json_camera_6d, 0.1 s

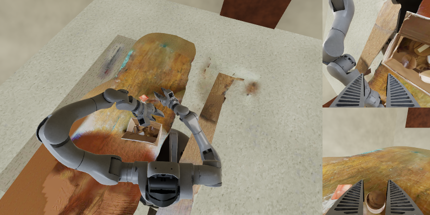R -20 -125 1458, -49 -50 71, 85 -45 27, 57. L -17 61 1183, 50 28 82, -84 39 38, 55. Camera 1259, 1 -51 -86
{"right": {"position": [-0.020, -0.125, 1.458], "rotation": [-0.189, -0.740, -0.646, 0.849, -0.453, 0.271], "gripper": 0.057}, "left": {"position": [-0.017, 0.061, 1.183], "rotation": [0.210, 0.876, -0.433, -0.840, 0.388, 0.379], "gripper": 0.055}}

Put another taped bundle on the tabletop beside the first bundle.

{"right": {"position": [-0.020, -0.125, 1.458], "rotation": [-0.188, -0.739, -0.646, 0.849, -0.453, 0.271], "gripper": 0.056}, "left": {"position": [-0.062, 0.081, 1.175], "rotation": [-0.004, 0.966, -0.260, -0.944, 0.082, 0.318], "gripper": 0.056}}
